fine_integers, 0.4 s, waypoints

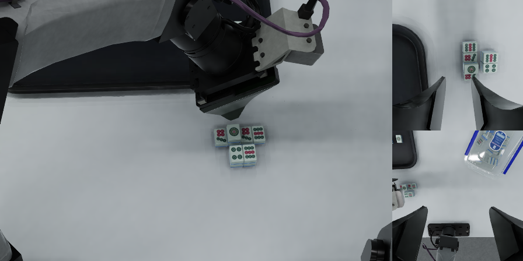R 271 -275 314, 49 0 -87, -1 -100 0, 87. L 242 -57 68, -3 -53 -85, -100 -5 7, 35. Camera -114 -1 717, 43 -1 -90, 0 -100 1
27110,-27514,31371,30401,-143,7882,8700,24231,-5682,6767,19463,-18212,4945,3453

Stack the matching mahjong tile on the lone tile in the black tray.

27088,-27503,31379,30403,-146,7879,8700,21920,-6292,6521,19595,-18123,5990,3481
